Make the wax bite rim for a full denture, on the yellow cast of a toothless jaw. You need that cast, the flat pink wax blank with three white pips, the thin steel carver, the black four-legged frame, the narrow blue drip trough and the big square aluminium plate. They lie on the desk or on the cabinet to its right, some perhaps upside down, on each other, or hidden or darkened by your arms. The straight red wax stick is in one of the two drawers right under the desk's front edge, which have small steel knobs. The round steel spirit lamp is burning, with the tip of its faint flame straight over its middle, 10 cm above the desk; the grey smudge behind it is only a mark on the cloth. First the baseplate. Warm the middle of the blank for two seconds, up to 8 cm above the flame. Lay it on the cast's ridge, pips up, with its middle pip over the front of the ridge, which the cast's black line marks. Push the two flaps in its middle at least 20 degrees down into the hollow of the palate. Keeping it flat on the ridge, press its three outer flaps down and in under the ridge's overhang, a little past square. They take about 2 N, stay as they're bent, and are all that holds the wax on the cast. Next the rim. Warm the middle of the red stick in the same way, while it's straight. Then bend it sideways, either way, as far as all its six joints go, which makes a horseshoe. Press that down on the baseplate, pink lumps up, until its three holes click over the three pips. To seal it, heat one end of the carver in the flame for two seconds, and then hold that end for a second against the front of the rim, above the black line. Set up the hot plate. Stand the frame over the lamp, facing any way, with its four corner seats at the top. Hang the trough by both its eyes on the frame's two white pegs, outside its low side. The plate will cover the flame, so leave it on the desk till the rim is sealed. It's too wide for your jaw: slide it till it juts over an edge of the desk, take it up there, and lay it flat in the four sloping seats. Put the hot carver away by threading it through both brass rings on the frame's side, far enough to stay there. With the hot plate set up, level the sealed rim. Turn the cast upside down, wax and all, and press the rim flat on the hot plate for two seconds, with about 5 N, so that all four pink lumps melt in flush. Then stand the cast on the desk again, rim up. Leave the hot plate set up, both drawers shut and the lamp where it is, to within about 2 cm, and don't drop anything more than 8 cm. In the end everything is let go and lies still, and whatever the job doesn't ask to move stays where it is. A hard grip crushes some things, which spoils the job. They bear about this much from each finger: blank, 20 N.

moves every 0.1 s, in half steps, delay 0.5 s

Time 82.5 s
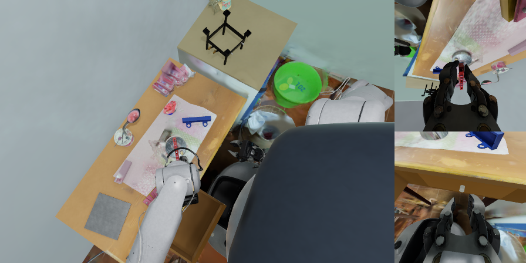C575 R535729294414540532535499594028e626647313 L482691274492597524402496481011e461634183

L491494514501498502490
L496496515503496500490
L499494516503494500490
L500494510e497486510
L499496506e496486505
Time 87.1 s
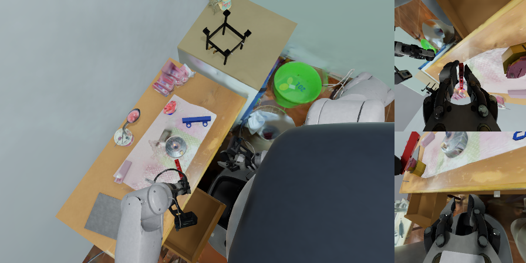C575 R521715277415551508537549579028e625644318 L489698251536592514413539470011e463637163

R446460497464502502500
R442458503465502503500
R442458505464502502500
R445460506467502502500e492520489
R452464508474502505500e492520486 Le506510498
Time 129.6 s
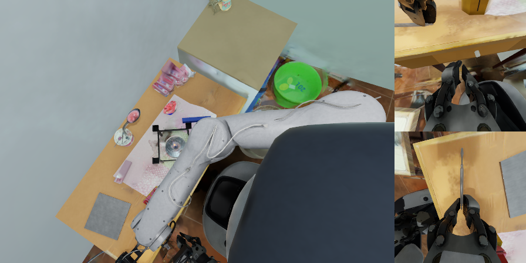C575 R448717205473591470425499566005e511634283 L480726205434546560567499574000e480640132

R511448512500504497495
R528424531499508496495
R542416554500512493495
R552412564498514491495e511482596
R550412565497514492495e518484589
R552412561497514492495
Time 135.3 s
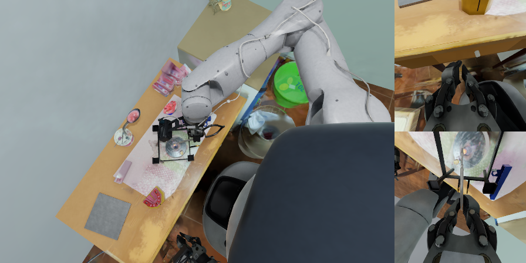C575 R499686295500597476493524597005e564611353 L480726205434546560567499574000e480640132

hold
hold
hold
hold
hold
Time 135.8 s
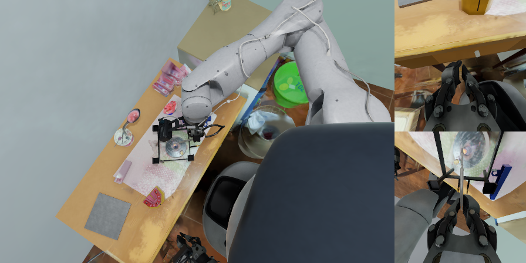C575 R499686295500597476493524597005e564611353 L480726205434546560567499574000e480640132

hold
R499478481498502501495
R496458464497506502495
R490462443495506506495
R487478432493508508495
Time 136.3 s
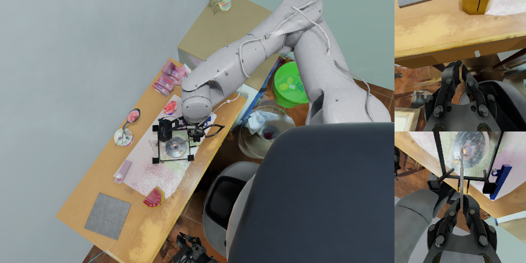C575 R499686295500597476493524597005e563611353 L480726205434546560567499574000e480640132

R492490424492510509495
R494496420492510509495
R499498448492504503495
R498498447492504503495
R490498436492512506495
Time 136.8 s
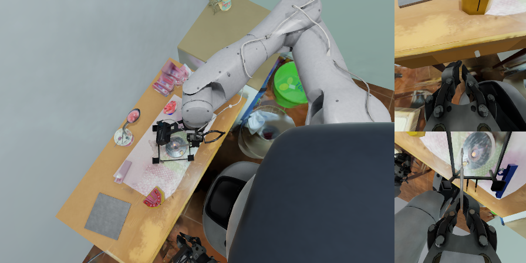C575 R498680286496596474500526596005e561612352 L480726205434546560567499574000e480640132

R499498448494506505495
R501498447494504505495
R493496433492510506495
R500496446492504503495
R498498460499504506495
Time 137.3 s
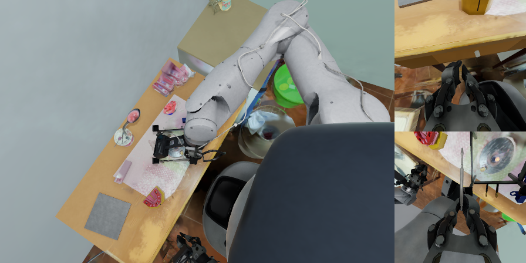C575 R495680271488594469508532594005e555616350 L480726205434546560567499574000e480640132

R491498440493512508495e447462482
R498498457498504504495
R497498455499504506495
R491496437493510508495
R503498450495504504495
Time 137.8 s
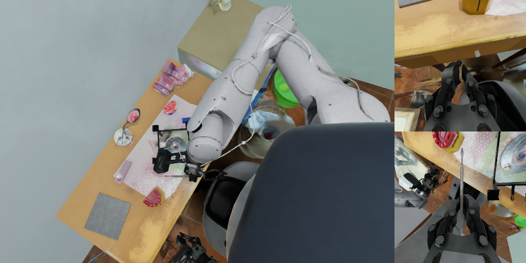C575 R494680259481591464514539591005e547616347 L480726205434546560567499574000e480640132

R503504453495504504495e465504476
R496508444495508506495e462520468
R496520441494506505495
R500532446494506502495
R502546462
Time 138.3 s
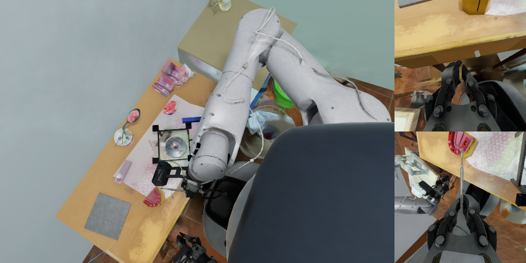C575 R492680246474589462519544588005e537615342 L480726205434546560567499574000e480640132

R507548472497500500495e473498477
R502542486e474478482
R498534497
R498526497
R499522496e481482487
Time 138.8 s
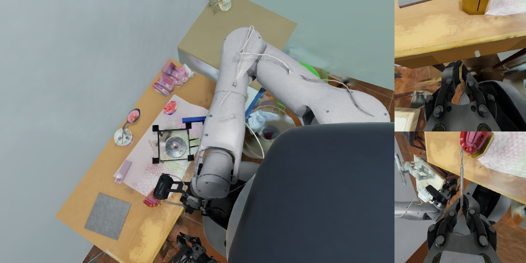C575 R491686234468586460523548585005e530621336 L480726205434546560567499574000e480640132

R501518494e479474485
R497514500
R497512500
R499514498
R500514497e486484488
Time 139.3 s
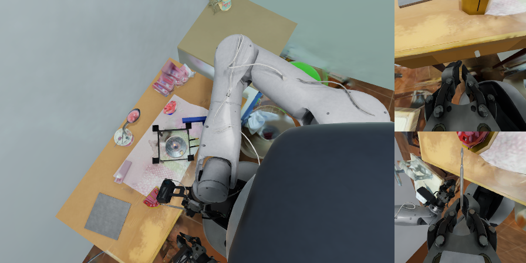C575 R491695231468585459524549584005e527620332 L480726205434546560567499574000e480640132

R502510496e483478487
hold
hold
hold
hold
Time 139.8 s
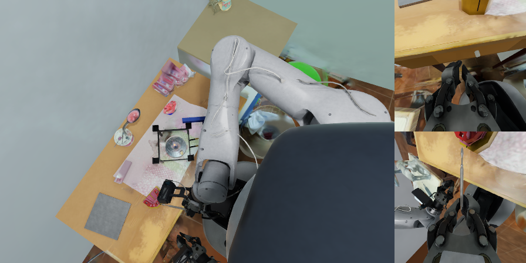C575 R491698231468585459524549584005e524618330 L480726205434546560567499574000e480640132

R490498503
R484500505
R481500504
R485498503
R488498501
R488498501
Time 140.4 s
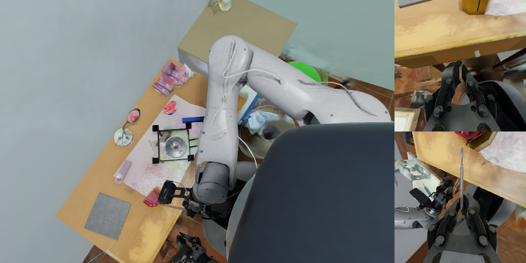C575 R491699231468586460523549584005e522616329 L480726205434546560567499574000e480640132

R488498501e492482493
R488498501e492482493
R492500503
R496500501
hold
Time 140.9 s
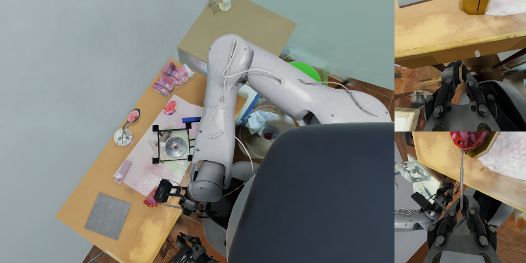C575 R487699232468586460523548584005e522614329 L480726205434546560567499574000e480640132

hold
hold
hold
R498500501
hold
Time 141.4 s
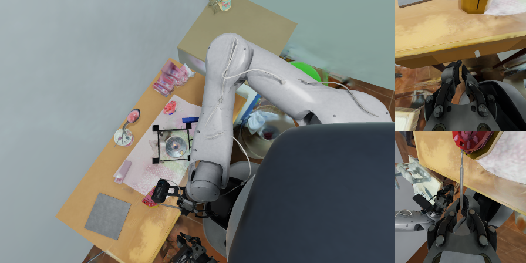C575 R486699232468586460523549584005e521612328 L480726205434546560567499574000e480640132

R498500501
Re495490496
Re495490496
R498500501
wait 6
R524498499 L504492509494514502514
R550494500 L509484518489528505506
R537478520504490505495 L504480519489530505500
R506462542510482510495 L505484516490528503500
R484458552512486513495 L503486515491524504500
R484458552511486512495 L502486513491522504505
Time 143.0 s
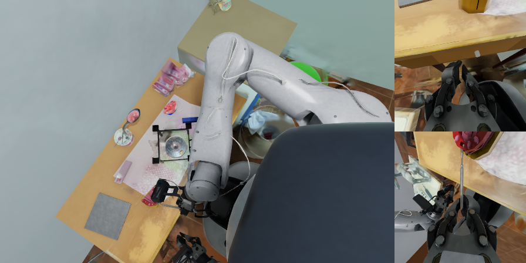C575 R486698233467585460523549584005e521609328 L481726206437547562570501571002e479638133

R483458555511482512495 L506486515492524503505e478468507
R477454557511482515495 L505484516492524503500e479468505
R479462563513480518495 L503484515491524504500
R483470567516478518495 L506480518489528505500
R489480553513486511495 L506484515492522503500
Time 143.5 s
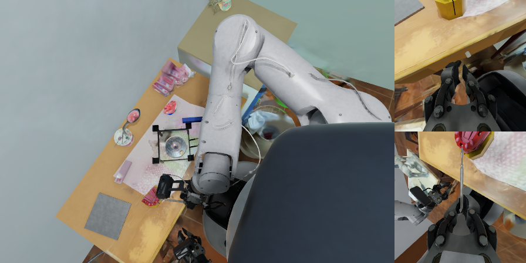C575 R489691241466586462509544589005e526600333 L483722210451551570585509552003e471630136

R490486554512484513495 L505484516491524504505
R492490563515476517495e545472521 L510482520488532504505e473452525
R493496575517474517495e551474522 L509476526488536507505e472444526
R493498575517476520495 L504478522488534507500
R494500576517476520495 L509478523486536505500
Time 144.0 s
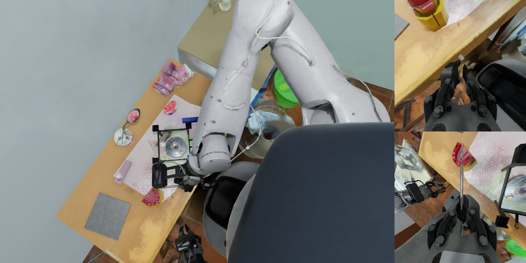C575 R484683256461585465488533594005e535586338 L485718214466556575594516531005e464621141

R497500574517474517495 L507476522488536507500
R497500574519476519495 L506476525488536507500e483440537
R497500574519476519495 L505478524486536505500e489440535
R502500570517476517495e550496518 L503476528488536507506
R502498570517476520495e553502518 L501476529488536507506
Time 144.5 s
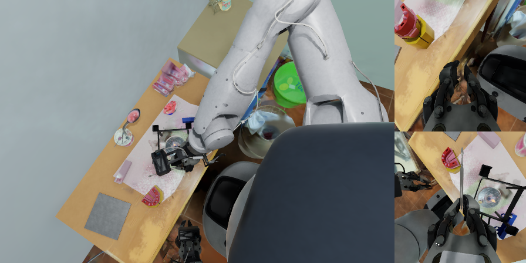C575 R482681272455582466460515590005e545578342 L488714220487565575598521499010e457609149

R509500566517476520495 L503476530488536507506
R510500564516476518495 L501476532488536507500
R515500564516476518495 L500474537488536507500
R517500564517476520495 L496474538489536508500e510450545
R521500559516476518495e553504511 L494476542489536508500e512454543
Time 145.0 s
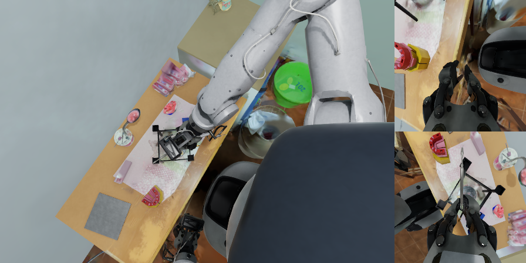C575 R482681289449580467437492578005e556574345 L491709226508574567591522465015e453594162

R523500558516476518495e553506511 L490476544489536508500
R524498557517476520495 L488474551490536507506
R527500557517476520495 L485474553488534507506
R529502556516476518495 L482472560488534507500
R529506556516476518495 L479472565490536507500
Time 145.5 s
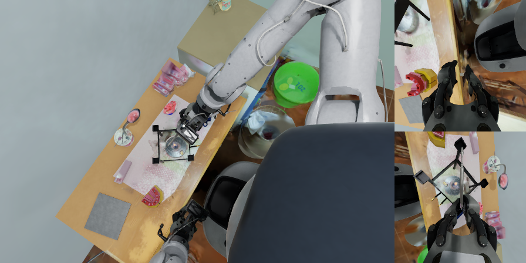C575 R486681304444576465423469557005e567573346 L492704233524582551573519435018e455580176

R530512550515478517495 L472474570493532508500
R529518543513480515495 L471476571492528506500
R525518534511484512495 L475480561494522505500e513504538
R527524530510486510495 L472480563495522506500e510510535
R530530527510484510495 L473480565492522503500
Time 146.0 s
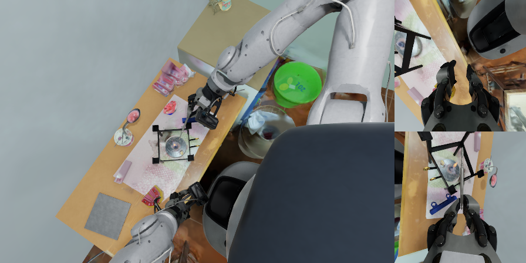C575 R493681317440570462420448531005e576573347 L490698246535589531548511413023e459572190

R532534526510486510495 L474480569495520504500
R523524518506492505495 L481488549498514504500
R521522512504492505495 L486490538497512502500
R518520511505490506495 L486492535496512501500
R521524512505494504495 L484492536497510502500
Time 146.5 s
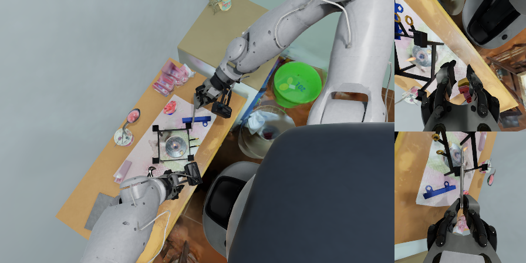C575 R499685326438567459424436510005e578575348 L483693261537592515526505404023e464571202

R516518508502494503495 L489492528497508502500
R514514505502494503495 L492494523498508501500
R509512506 L494496519
R510512503501498502495 L496496515500504500500e517500523
R510510503501496502495 L495496514498506501500e521498525
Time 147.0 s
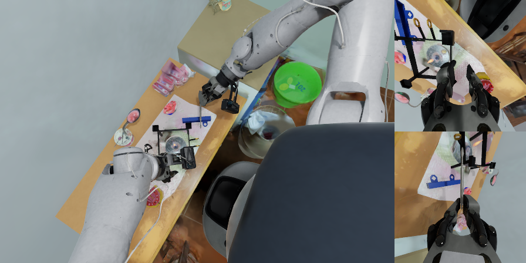C575 R504690331437566458428431500005e579579350 L479690271536593507515501401023e467574210

R510510503501496502495 L489496513497506502500
R508510504502496503495 L489496513
R506508501 L494500509
R504504499
hold
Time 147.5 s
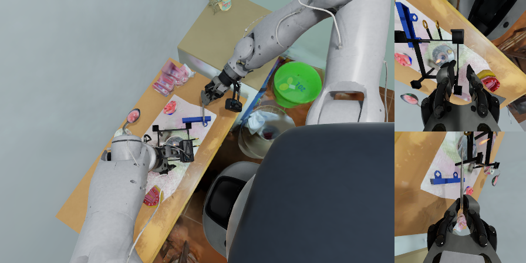C575 R506693332438565457429429496005e579581351 L478689275536593504509500400023e470576215

hold
hold
hold
R475506489 L507520500498502501500
R453508483 L513534501
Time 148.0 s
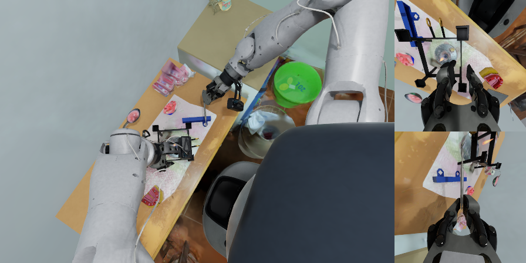C575 R507694333437565457430428494005e578583351 L477688277536593503508500400023e471577218

R447508482497500500495 L516538501
R470506490 L508522501
R487504489 L508522501
R493504488 L508524501
R494502485 L510526500
R495502486 L508520501
R496502491 L507516502
R499500488 L504514502
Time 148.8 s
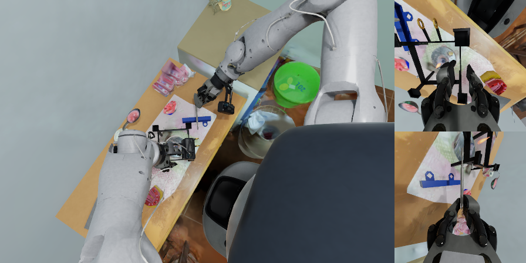C575 R498695330437564456430429495005e575586352 L479695277535594502507499400023e471581220

R499500486 L504514502
R501500484 L506514501
R501500484 L506512501e492514496
R501500487 L503508500e491512494
R501498494 L502502503502500499477
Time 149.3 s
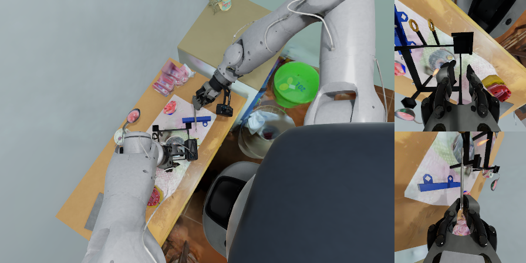C575 R497696328437564456430429495005e574586352 L481700277536593501507499400023e471584221

L500500503501500502477
L500498503500500500488
hold
hold
hold
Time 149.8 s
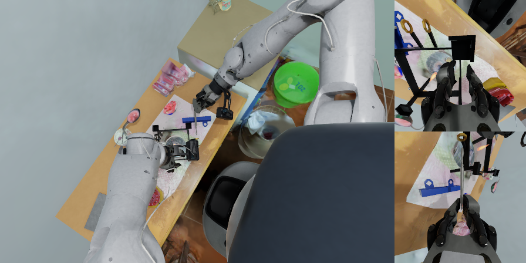C575 R497696325438565456430429495005e574586352 L482703277535594501507499400012e470587221

hold
hold
hold
hold
R499500496500500500505
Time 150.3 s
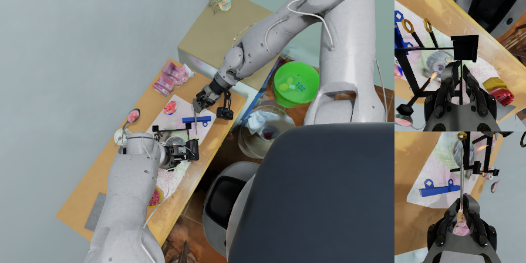C575 R497696325438565456430429495005e574586352 L482703277535594501507499400004e470587221

R500500490
R502500489
R502500489
R500500490
R502500489
R500500493
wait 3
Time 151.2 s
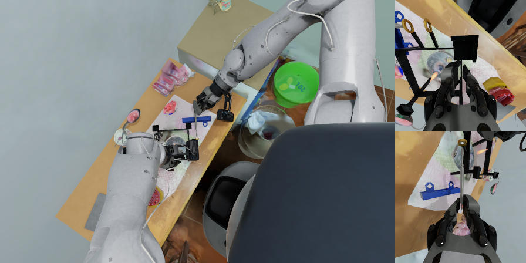C575 R498696322438565456430429495005e573585352 L482703277535594501507499400004e470587221

R499500498
R499500496
R501500492
R501500492
R501500492
R501500494
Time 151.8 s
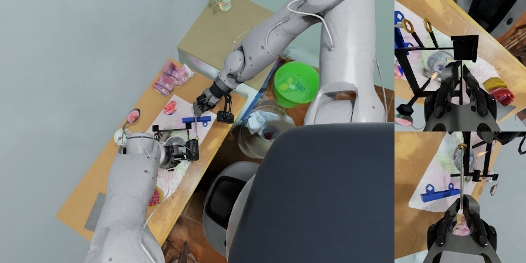C575 R498696322438565456430429495005e573585352 L482703277535594501507499400004e470587221

R502500489
R502500486
R503500483
R501500484
R502500489
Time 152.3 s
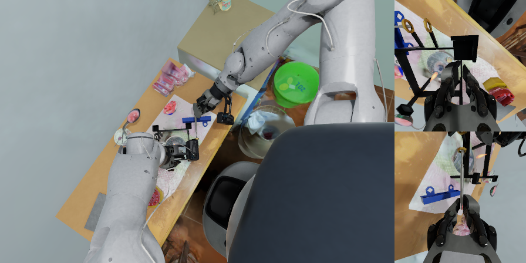C575 R498696320438565456430429495005e573585352 L482703277535594501507499400004e470587221

R502500489502500499500
R502500486
R502500489
hold
hold
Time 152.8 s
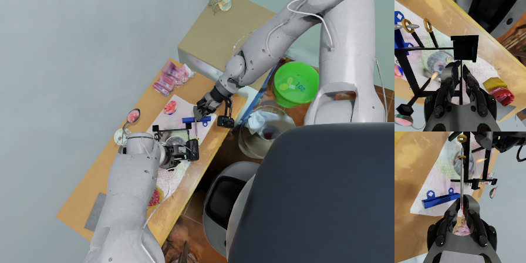C575 R498696317438565456430429495005e573585352 L482703277535594501507499400004e470587221

hold
hold
R500500497
R501500494
R501500492
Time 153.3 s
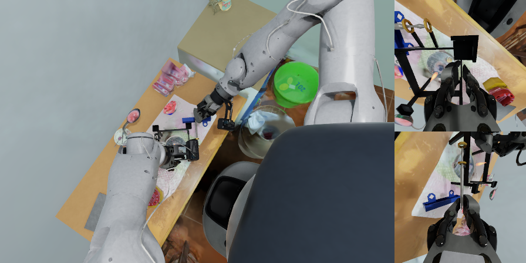C575 R498696315438565457430429494005e572585352 L482703277535594501507499400004e470587221

R501500492
R501500492
R501500492
R502500493
R502500493
R503500490
R502500486
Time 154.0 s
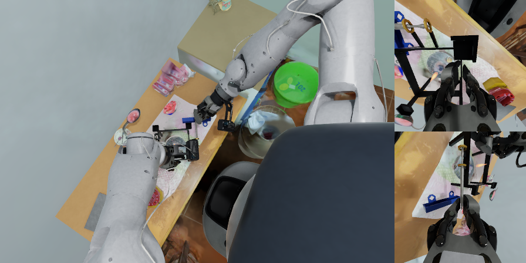C575 R498696314438565457430429494005e572585352 L482703277535594501507499400004e470587221

R503500488
R502500493
R502500496
hold
hold
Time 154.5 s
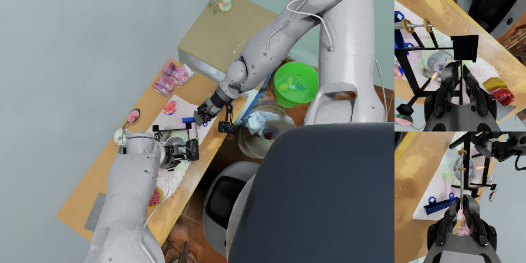C575 R499696312438565457430429494005e572585352 L482703277535594501507499400004e470587221

R502500489
R503500480
R502500476
R502500476
R502500479
R501500482
R503500483
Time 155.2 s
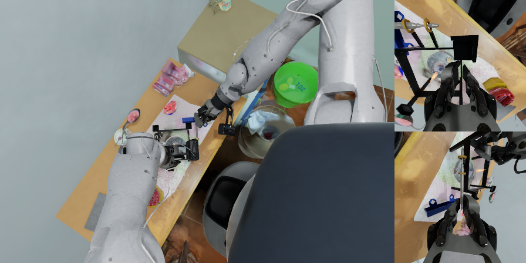C575 R499695309438565457430429494005e571585352 L482703277535594501507499400004e470587221

R501500484
R501502482
R503502483
R503500490
hold
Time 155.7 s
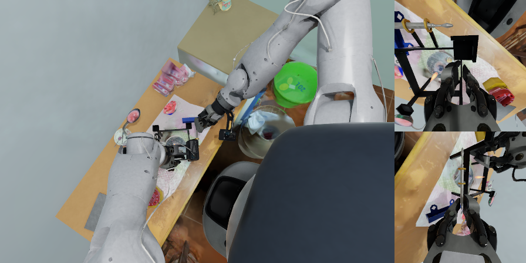C575 R499695305438565457430429494005e570585352 L482703277535594501507499400004e470587221

hold
hold
R499500498500500500514
R499500498500500500509
R500500500501500502506
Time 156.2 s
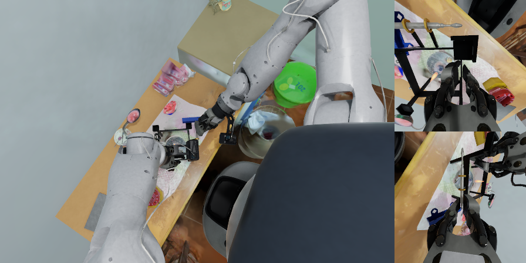C575 R499696302438565457430429494005e569586352 L482703277535594501507499400004e470587221

hold
hold
hold
hold
hold
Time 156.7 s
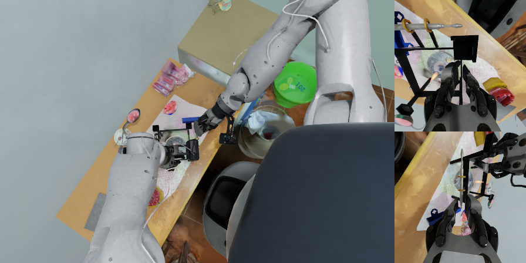C575 R499695302437565457430429494015e569586352 L482703277535594501507499400004e470587221

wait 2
R502496513 L500500500500500500519
R506494525 L500500500500500500519
R503490538 L493482500500500500514
R504488539 L487464499
R507482554 L484446499
R513478568 L487436499
R505484551 L493458500
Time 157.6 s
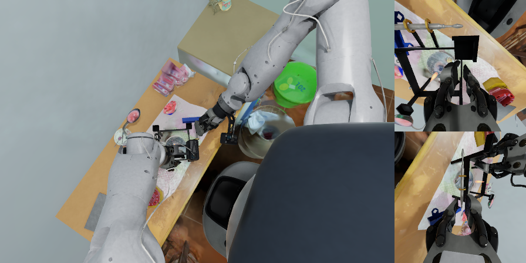C575 R500695304438565456430429494015e571584351 L482703277535594501507499400019e470586220

R500492534496510498500 L486458495501498502500
R504494529489516495500 L481444487500494503500
R503496525493514498500 L481454494501494502500
R502500516493516498500 L469472485500488503500
R503502510488520494500 L454478472496480505500e505466484
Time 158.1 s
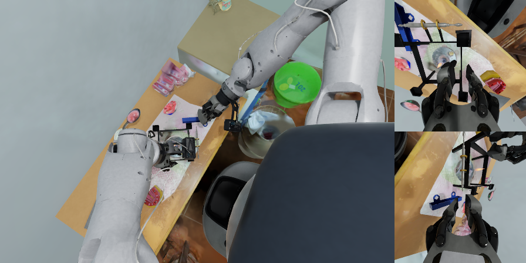C575 R503692315438565457430429494015e576581351 L478691278535594502507499400021e471579218

R502502506491518494500 L451478474498482507500e509466488
R500502503489518495505 L449482471498484507493
R501506502485522493505 L444484467498478507493
R503506500488520494500 L445486469498478507495
R503506500488520494500 L446484467498480507495e508476491
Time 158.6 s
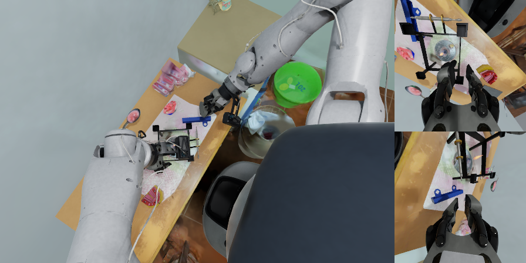C575 R505692320435564460427432511015e579581350 L472682274533594504517499401021e470571213

R501506502485524493500 L441484464498478507495e512476493
R500506500488522494500 L444486467496480508500
R502504499488520494505 L446492467495480506500
R502506499485524493505 L441496467498476507500
R501506502486520495500 L447498472499480506500
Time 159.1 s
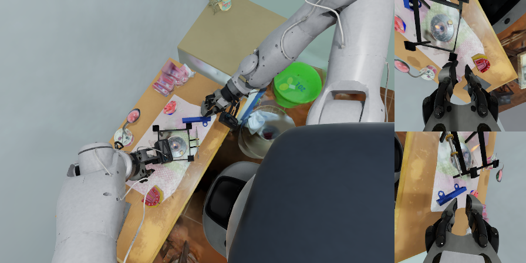C575 R505694321432564466427439530019e583583351 L458677267526596508534499406013e471565209

R502506499486520495500 L447502472498480507500
R501506502485524493500 L439508468498476507500e501502504
R502504499488520494500 L450508470496482505500e502504506
R500504500488520494506 L450514470495482506500
R500506500485524493506 L446520470498478507500
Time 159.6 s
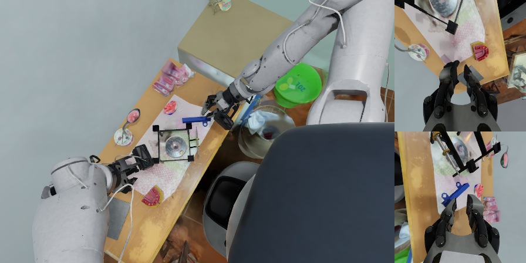C575 R506696321429565472432448551023e586586351 L444675260518598510551499414010e471563207

R500504500489520495500 L454520472498482507500
R500504500489520495500e503506500 L454524472499482506500
R501506502485524493500e503508500 L447530472499480506500
R503508498486518495500 L453528470496482505500
R502506499486518495500 L455532473496482505500
